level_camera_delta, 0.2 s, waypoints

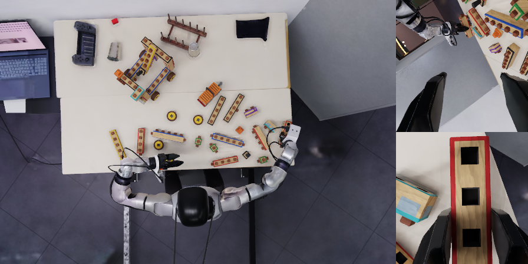R 443 1460 57, 12 86 49, 96 2 -27, 33. L -81 1277 -62, 92 37 10, -37 81 46, 50. Camera 1505, 0 100 5, 100 0 0

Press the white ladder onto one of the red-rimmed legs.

R500500500500500500519 L500500500500500500501
